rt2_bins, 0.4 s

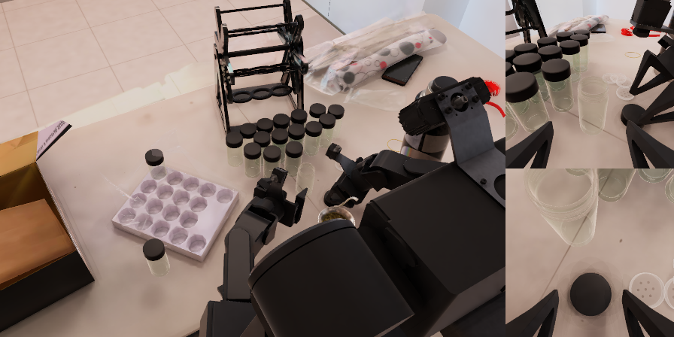R 369 -145 44, 48 27 -84, 47 -88 -1, 58. L 399 -30 95, 49 -84 -23, -86 -51 1, 65. Camera -118 344 897, 58 -30 -76, -47 -88 0

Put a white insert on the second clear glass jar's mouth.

0 134 119 132 128 128 109 102 112 163 132 129 128 146 86
